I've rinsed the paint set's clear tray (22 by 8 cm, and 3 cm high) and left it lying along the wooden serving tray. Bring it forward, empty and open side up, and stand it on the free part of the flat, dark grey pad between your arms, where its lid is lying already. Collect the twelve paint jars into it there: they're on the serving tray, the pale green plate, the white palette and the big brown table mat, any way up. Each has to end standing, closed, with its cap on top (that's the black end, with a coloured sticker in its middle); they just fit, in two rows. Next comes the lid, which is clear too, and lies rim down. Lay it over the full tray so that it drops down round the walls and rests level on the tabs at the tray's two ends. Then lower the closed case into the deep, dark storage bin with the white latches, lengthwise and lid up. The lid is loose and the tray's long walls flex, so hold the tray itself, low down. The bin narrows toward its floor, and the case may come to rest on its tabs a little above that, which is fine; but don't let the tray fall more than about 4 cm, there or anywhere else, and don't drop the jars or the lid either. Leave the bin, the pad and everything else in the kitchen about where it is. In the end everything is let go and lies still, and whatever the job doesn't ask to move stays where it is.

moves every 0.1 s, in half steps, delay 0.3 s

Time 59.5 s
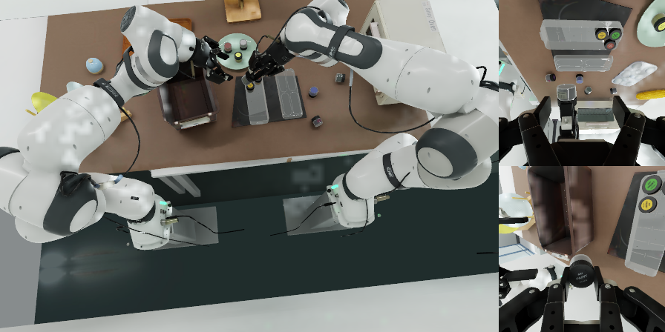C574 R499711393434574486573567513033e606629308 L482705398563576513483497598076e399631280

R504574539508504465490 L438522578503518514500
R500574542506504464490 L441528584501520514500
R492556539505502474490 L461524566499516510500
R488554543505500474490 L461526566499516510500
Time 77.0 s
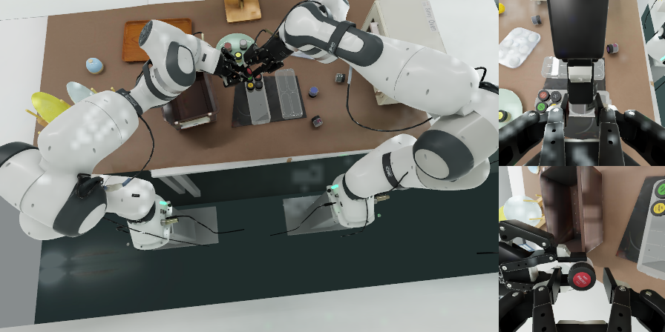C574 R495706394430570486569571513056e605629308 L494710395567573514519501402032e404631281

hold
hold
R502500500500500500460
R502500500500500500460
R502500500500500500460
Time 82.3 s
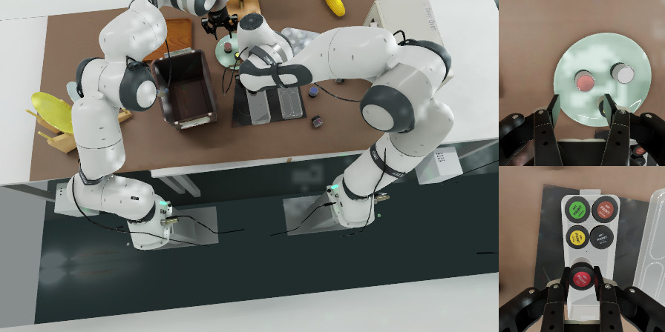C574 R501752406500600500599500516033e581633336 L471747464508600500600492505056e412662357

L471510523499484512500
L472506519501486512500
L472506517501488510500
L470506515501488510500
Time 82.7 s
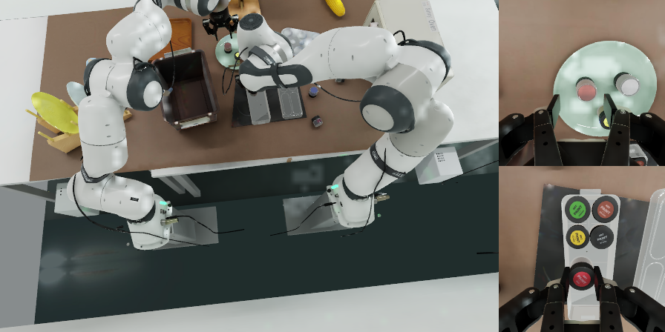C574 R501752406500600500599500516033e581633336 L471751467505600499599495512056e415667360

L470506515501490510500
L470502515501490510500
L470498513501492510500
L472494513501494510500
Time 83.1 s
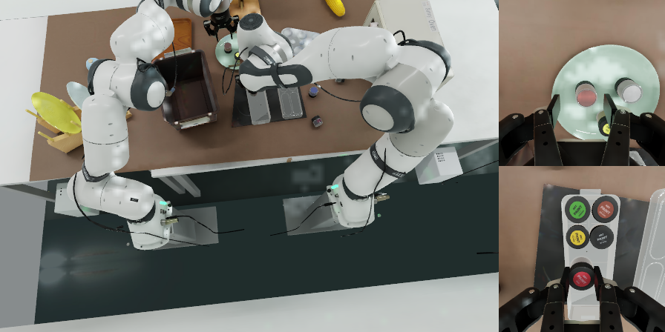C574 R501752406500600500599500516033e581633336 L471753467504600499599496515056e416669361

L471492511501494508500
L471490511501494508500
L469492511501494508500
L475492509499494506500
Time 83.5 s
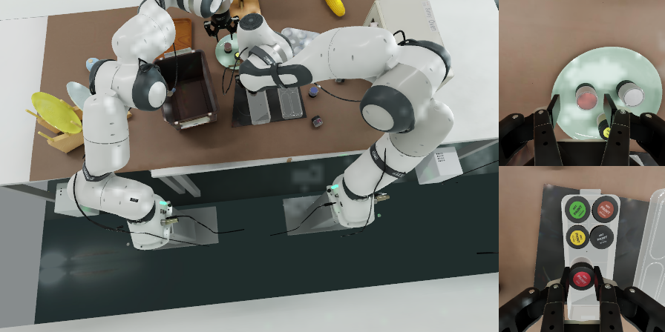C574 R501752406500600500599500516033e581633336 L471754468503600499599497516056e416670361

L483496506
L492498503
L496502502
hold
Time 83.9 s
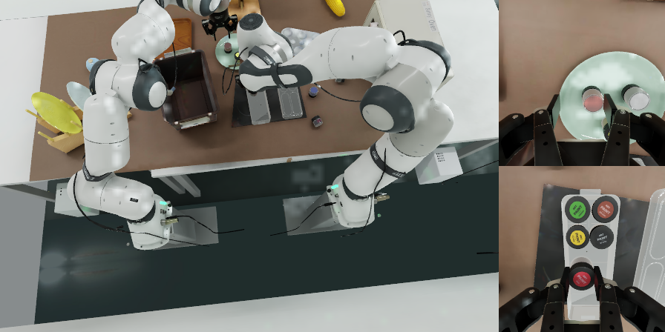C574 R501752406500600500599500516033e581633336 L468753469500600500598500518056e416671361

hold
L504500498
L504498498
L504498498
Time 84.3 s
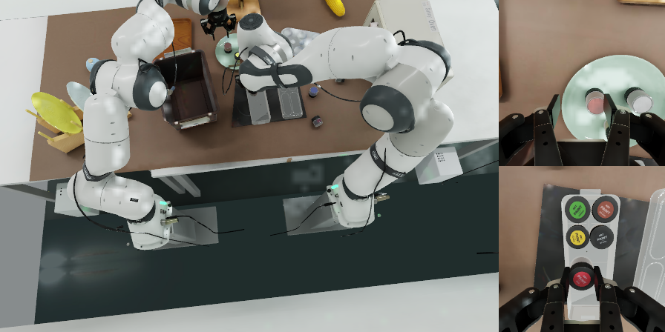C574 R501752406500600500599500516033e581633336 L467754470499600499598501519056e416671362

hold
hold
hold
hold
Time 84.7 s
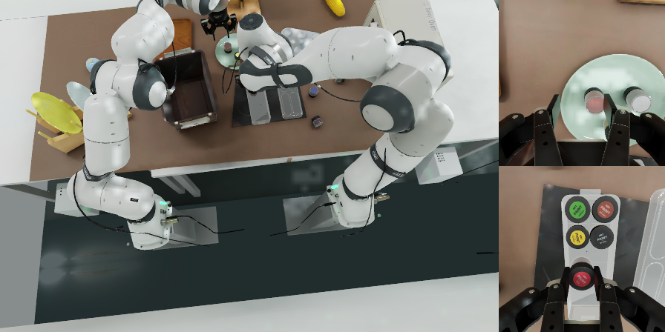C574 R501752406500600500599500516033e581633336 L467753469500600499598500519056e416671362

R500506500 L507500495
R500512500 L513500489
R500526500 L522508482
R498538500 L531514477
R494540503 L529526475
R487540509 L525534476
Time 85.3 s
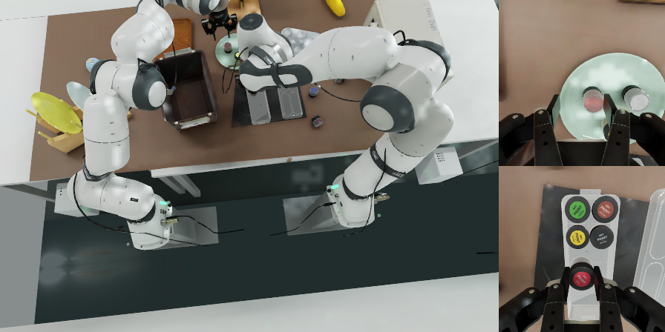C574 R501752406500600500599500516033e581633336 L468753469501600499598500519056e416671362

R483534512 L520536482
R483526512 L511528489
R483520512 L507524495
R481514512 L502522496
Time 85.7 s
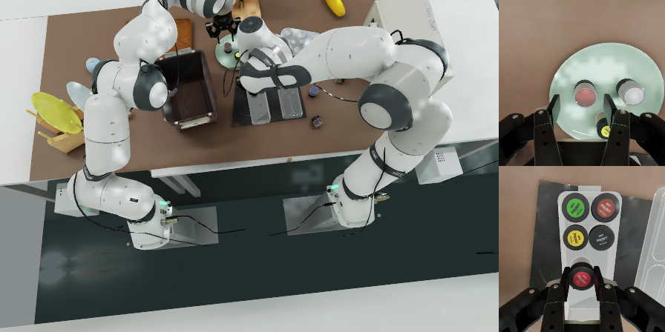C574 R502755406501600499599499517033e581634337 L472755466501600498598500519056e417671362

R478512514 L502522498
R478514514 L500524498
R481514512 L500524498
R483514510 L500522498
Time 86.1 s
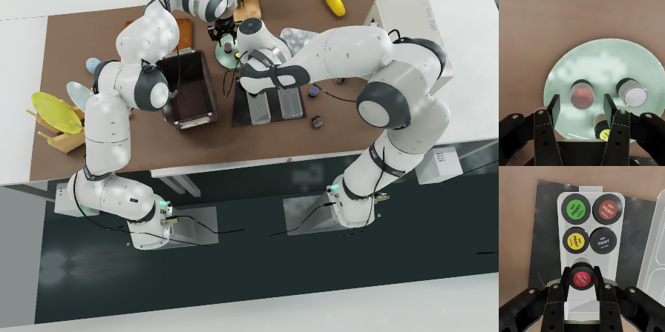C574 R502757406501600499599499517033e580634338 L473759465500600497598500519056e418672362

R483514510 L500518498
R483514510 L498512498
R483512510 L498508498
R485512509 L498506498
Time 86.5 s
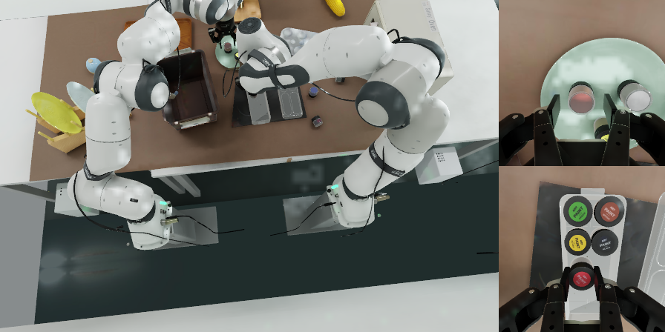C574 R501757406501600499599499517033e579635339 L474761465501600497598500519056e418673362

R489510505 L498506498
R496506504 L498506498
L496504496
L494500495
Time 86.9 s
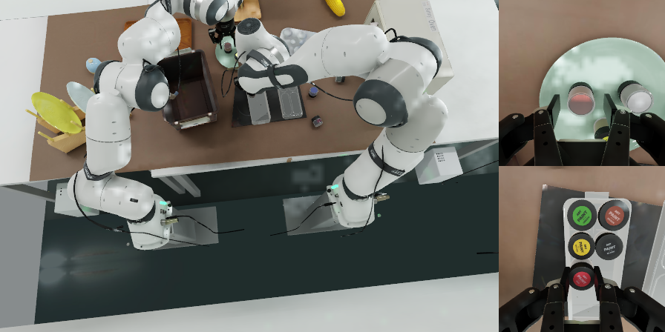C574 R499758407500600500599500516033e579635340 L474762465501600498598500519056e418673362

R502494498 L494494495
R502496498 L496490496
R502496498 L498490496
R502496498 L498494498
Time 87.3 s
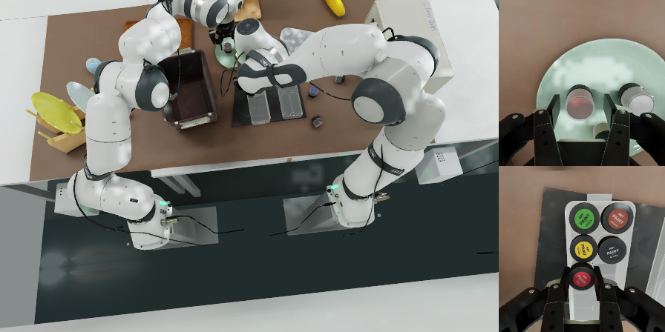C574 R499759408500600499599500516033e578636341 L474764466501600499598500519056e418672362

R502496498
R502496498
R502496498 L502504500
R502496498 L504504500
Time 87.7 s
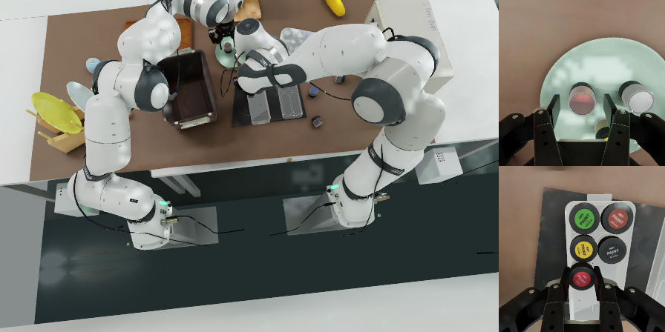C574 R499759408500600499599500516033e578636341 L473762465500600500598500519056e418671361

R502496498 L504502500
R502496498 L504502500
R502496498 L504502500
R502496498 L504502500
R502496498 L504502500
R502498496 L504502500
R502498496 L504502500
R502500496 L504502500
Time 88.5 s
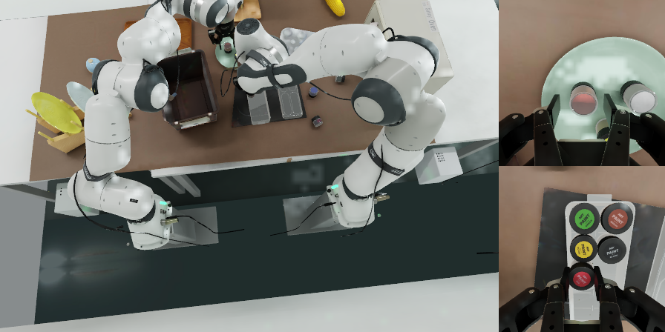C574 R499759408500600500599500516033e578636341 L473762465499600499598501519056e418671361

R504502496 L504502500
R504502496 L504502502
R504502496500500500514 L504502502500500500460
R504502496500500500512 L504500502500500500460
R502500496500500500512 L504500502500500500460
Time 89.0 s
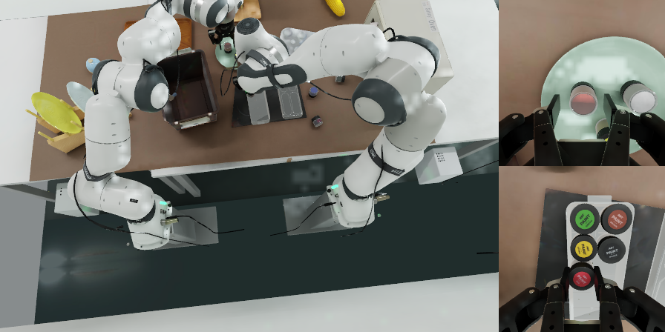C574 R499758408500600500599500516033e578636341 L473762465499600499598501519056e418671361

R502500498500500500506 L502498502500500500460
R500492498 L500498504500500500467
R500486500500500502500 L500498504500500500467
R498470500497500510500 L500490504500500500467
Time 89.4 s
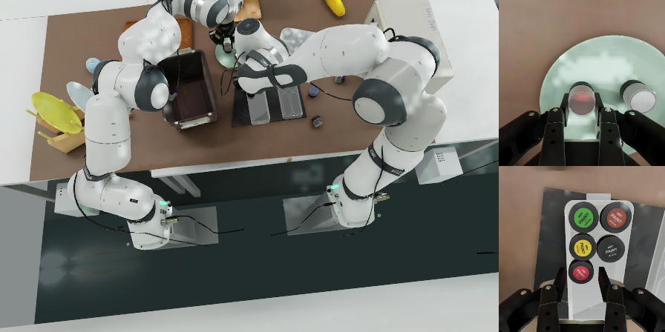C574 R499758408500600500599500516045e578636341 L473763465499600499598501519033e418671361

R498458498496498516500 L500482502
R497446494493498529511 L500462498500496496490
R496438496492496539511 L503446492501494494490
R500436496491496547510 L506430481499484486490
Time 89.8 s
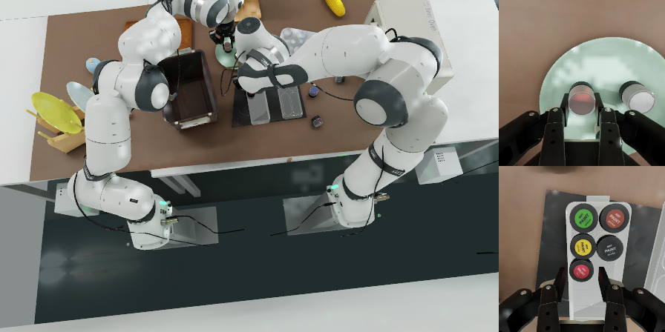C574 R499756408499600500599501515045e579635339 L473762465500600500598500519033e418671361

R502438496491496551500 L505418468500478478490
R502440496492496554500 L505416452499470470490
R500440496492496554500 L502424440500466464490
R503440494494496554500 L498434423498464462490
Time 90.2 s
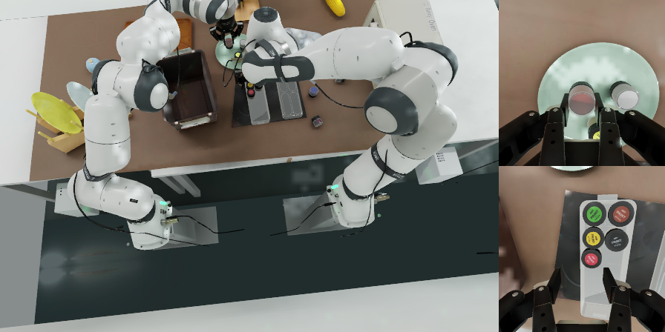C574 R497747406480598495597520515056e584632333 L476757467504600501597496523033e417669360

R503440494494496554500 L497444413498462464490
R507440493494496554500 L494450403496462463490
R509438489494496554500 L494454399494462463490
R511436487492496555500 L493458397492462463490
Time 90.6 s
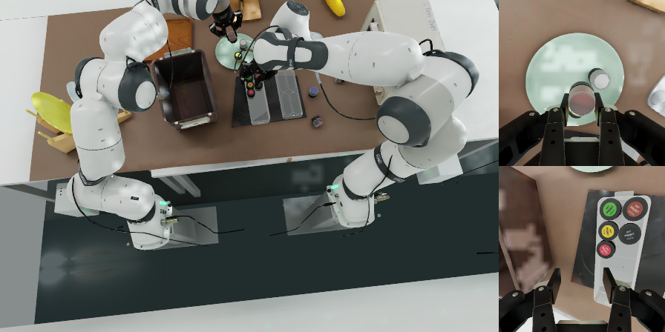C574 R496739405455589490588546513056e589630326 L480745463523597504589477539033e412660355

R512432485492496555500 L489462396492462465490
R516432486494498558500 L484464398490464465490
R518432486494498558500 L482466398490466465490
R522434486496498558500 L480468399490468465490
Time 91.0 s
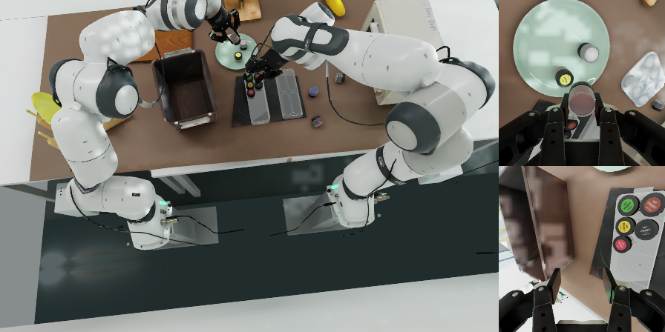C574 R498731404434574487573567511056e594629321 L483737454543590506573461556033e406648345

R523434488496498558500 L478470401487468467490
R525434491496500558500 L476472401487468467490
R525434491496502560500 L476474403485470466490
R521436492496502560500 L474476403485470466490
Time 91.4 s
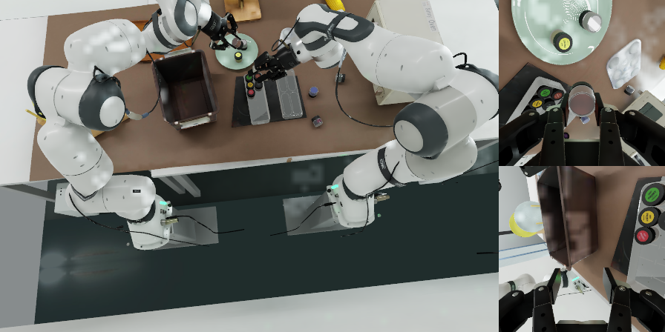C574 R501723400417553482553585507056e598628318 L486730443562578508551452571033e403640334

R517436492498504560500 L472476401483472468490
R499444494498504554500 L472476399479476466490
R482454496499504548500 L472474399479478466490
R464468500500504536500 L470474400478478463490
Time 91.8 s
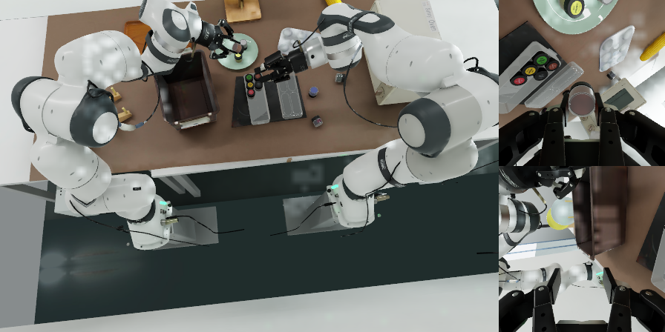C574 R504716397407531479531595502056e601628318 L487725434575566512531450581033e402635324

R451482507503504528500 L470474402478478462490
R450494513504504519500 L470474402478480462490
R452502517505504513500 L470474402476482461490
R464504520505504511500 L470474402476484461490
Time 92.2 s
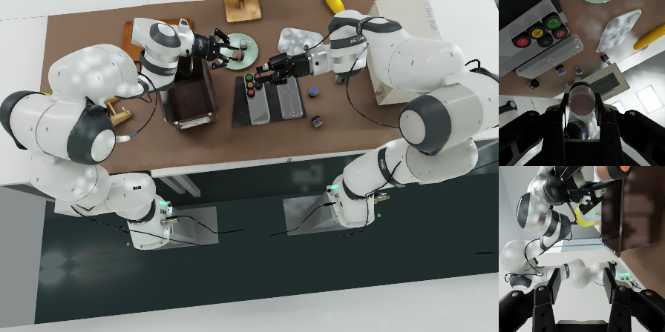C574 R503708392402507479507600498056e601628319 L487720422587548514508459591033e403632312

R475504528505504509500 L472472403474484459490
R483504530505504507500 L478472403472486459490
R485504531505504507500 L484472404470486459490
R485502531505504507500 L486482426479490474490
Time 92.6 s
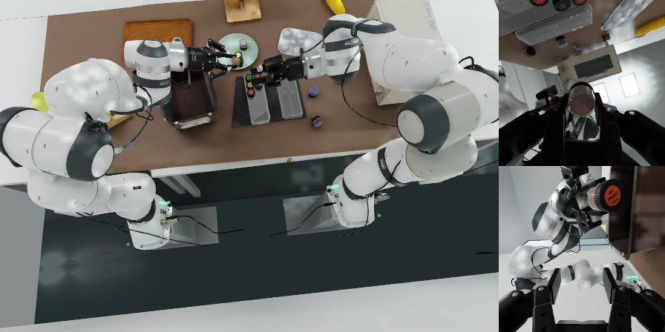C574 R498707390402502479503600498056e600629320 L486714411594529515494471596033e404630303

R485502531505504507500 L497486435480492476490
R485504527504504504500 L506486446480492478490
R488506521 L509488453482492478490
R493504511 L512494461486494484490
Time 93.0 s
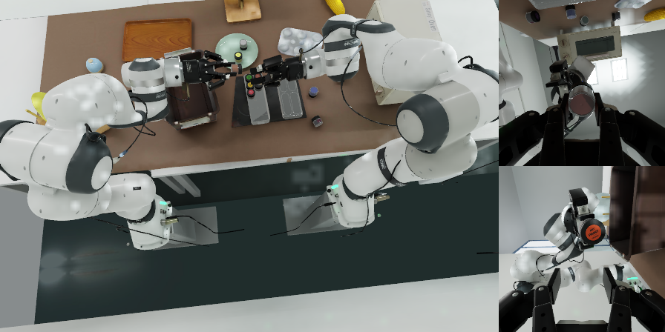C574 R498707391402501480502600499056e600629321 L486710401598512516486486598033e404630296

R497500506 L509498469489494489490
L509498475493496491490
R502494498 L508502479493496493490
R504494496 L506504481494496495490
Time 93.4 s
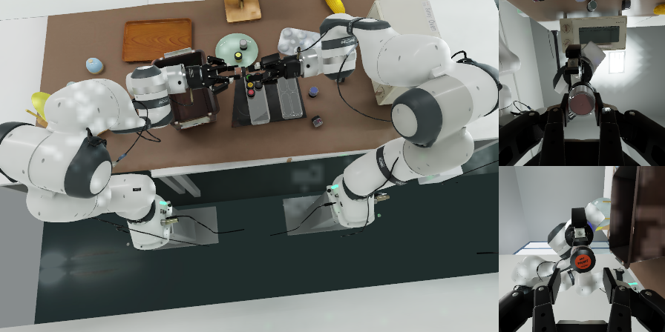C574 R496708394402500481500600500056e598629324 L490708397599503517484496599033e404630295

R504496496 L508508483494496497490
R504496496 L510512485496496498490
R504496496 L509514487
R504496496 L505516490
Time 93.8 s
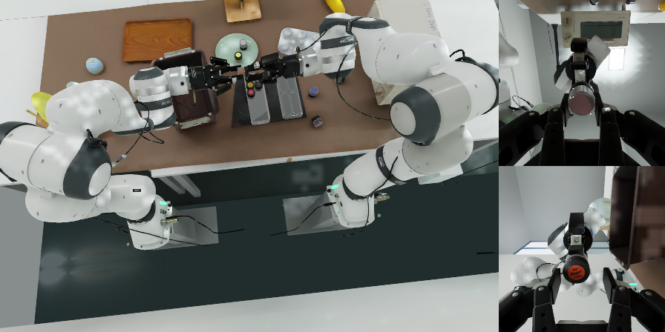C574 R496708395402500481500600500056e598629325 L492706396599500517483498599033e404630295

R504496496 L499516492
R504496496 L497516494
R504496496 L497516494
R505496494 L497516494
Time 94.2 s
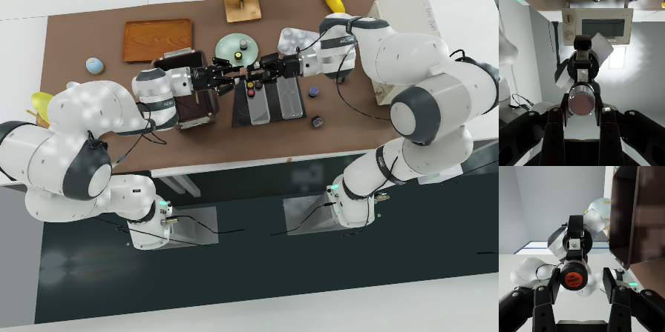C574 R496708395402500481500600500056e598629325 L494706395599499517483499599033e404630295

R505496494 L497516494
R503498494 L495514493
R503498494 L496510496
L496504496
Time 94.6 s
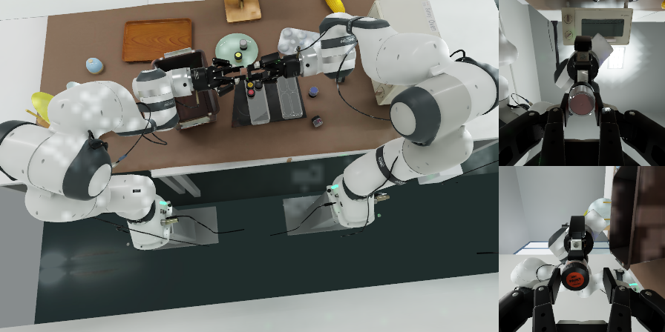C574 R496708395402500481500600500056e598629324 L494706395598499517483500598033e404630295

hold
hold
L500496498
L500496498
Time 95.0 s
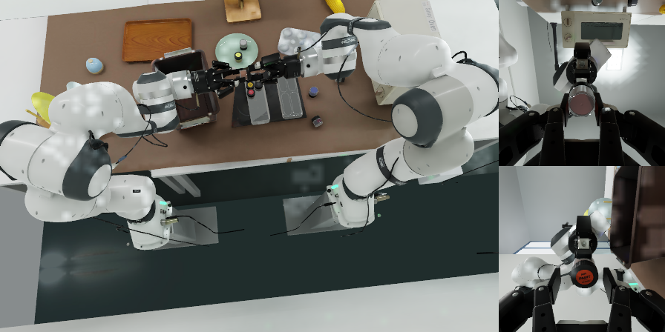C574 R496707394402500481500600500056e598629324 L494708394598499518482501598033e404630295

L500496498
L498496500
L498496500
L498496500
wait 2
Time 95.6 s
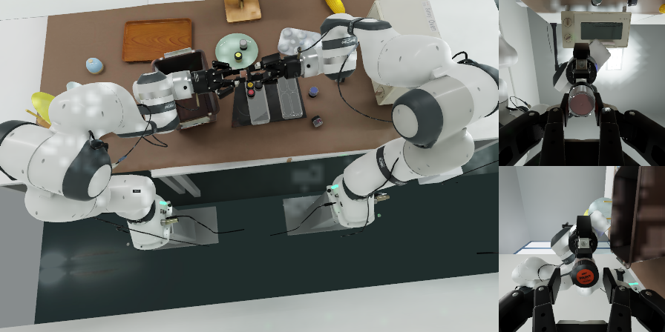C574 R497707394402500481500600500056e598629323 L494708394598500518482500598033e404630295

hold
hold
hold
hold
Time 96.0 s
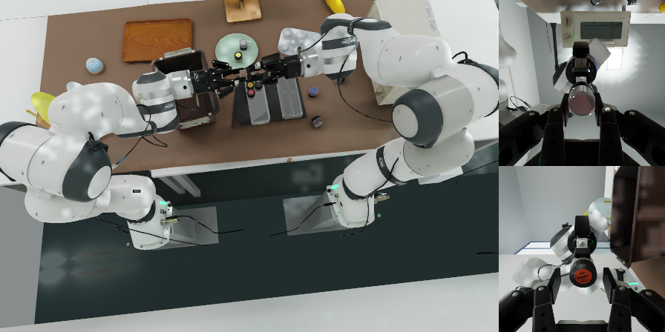C574 R497707394402500481500600500056e598629323 L494708394598500519481499598033e404630294

R500500502500500500460
R500500502500500500460
R500500502500500500460
R498500502500500500461
R498498500500498502466
R498498500500498502466
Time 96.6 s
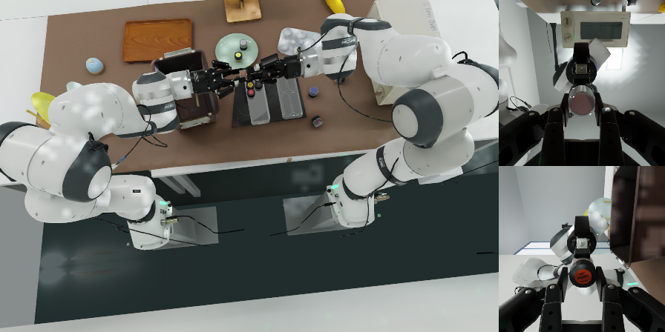C574 R497708394402500481500600500036e598629323 L494708394598500519481499598033e404630294

R498498500500498502466 L500500498498500500524
L500500498498500500524
R502500502 L492500497498500500524
R508504503 L482500496500500500517
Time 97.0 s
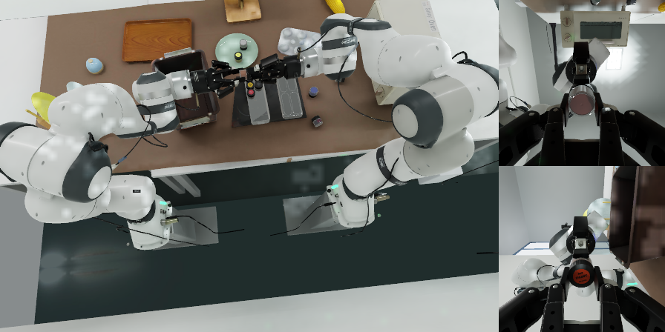C574 R497708394402500482500600500034e598629323 L494708394598500519481499598033e404630294

R518516504500500498490 L464502494504500504505
R527524507501500494490 L448502495505500507500
R538536506503498486490 L440506500512502515520
R546546505504498476490 L437510504518506524520
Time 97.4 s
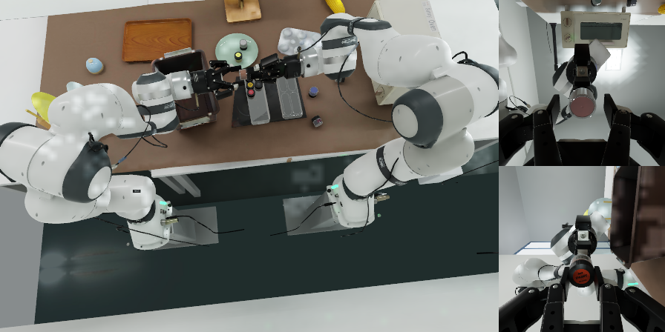C574 R497707394402500481500600500034e598629323 L493708394598500519481500598057e404630293

R546550505506498462490 L454518517523508533519
R542548504507500454490 L468526533528508539506
R534540504509500449490 L489532547533510546500
R526534501512500445490 L506534559535512548500
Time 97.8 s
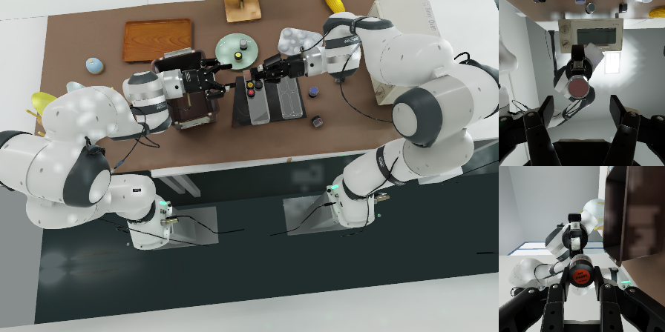C574 R501711396402506481506600501034e599629323 L486709395598506520480495598074e404630290

R520536498512500443490 L515534564535516548500
R516538498514500443490 L519538568535518546500
R514542497514500445490 L521544573533522546500
R512544499512500445490 L520550578531524545500
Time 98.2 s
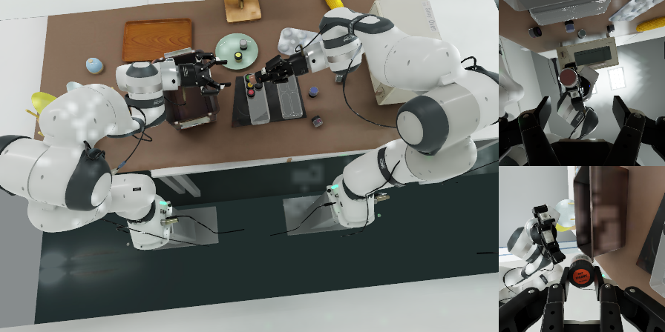C574 R505719397407531482531595504034e600628318 L483713400595524520485478596077e404630289

R508546501512500445490 L520552582529526545500
R506546503512500445490 L519550584530528543500
R504544504512498445490 L519550584528530541500
R502544504512498447490 L519550584528530541500
